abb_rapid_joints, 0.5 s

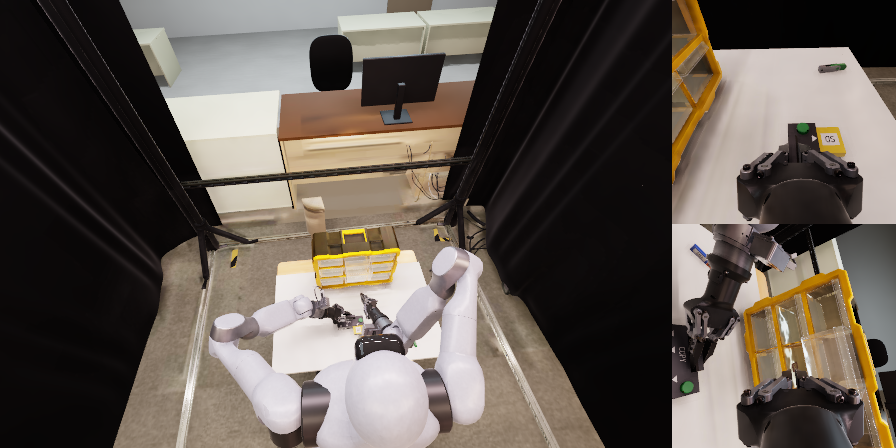R joints 42 72 -122 130 78 -21 75, 447 -52 226, 86 26 -45, 49 -16 85, 6. L joints -3 -48 79 -83 -48 -3 27, 420 -10 45, 1 -76 -65, -100 -2 1, 13. Camera -80 74 1383, 63 -3 -78, -9 -100 -3
T_ROB_R: MoveAbsJ [41.7,71.7,-122.2,130.4,77.9,-20.7,75.4], vmax, fine, tool0;
T_ROB_R: g_MoveTo 6.1;
T_ROB_L: MoveAbsJ [-3.4,-48.3,79.4,-82.8,-47.8,-3.1,27.1], vmax, fine, tool0;
T_ROB_L: g_MoveTo 12.9;

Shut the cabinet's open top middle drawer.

T_ROB_R: MoveAbsJ [50.7,71.5,-135.3,129.9,56.0,-23.3,68.7], vmax, fine, tool0;
T_ROB_R: g_MoveTo 0.0;
T_ROB_L: g_MoveTo 1.6;
